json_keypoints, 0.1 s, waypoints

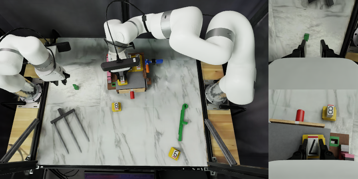R 56 5 116, -50 -10 -86, -20 98 0, 21. L 6 303 174, -1 0 -100, -11 99 0, 31. Camera -317 -66 991, 33 1 -94, 1 -100 0
{"right": {"points": [115.8, 17.5, 219.8, 60.3, -14.8, 116.4, 52.3, 25.3, 116.2]}, "left": {"points": [7.2, 303.4, 294.4, 3.7, 328.3, 174.3, 9.1, 277.4, 174.5]}}

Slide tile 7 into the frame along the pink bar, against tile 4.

{"right": {"points": [118.2, 13.9, 221.1, 61.4, -13.6, 117.1, 56.3, 25.5, 117.0]}, "left": {"points": [7.4, 302.6, 294.6, 3.7, 329.7, 174.7, 9.3, 276.6, 174.4]}}
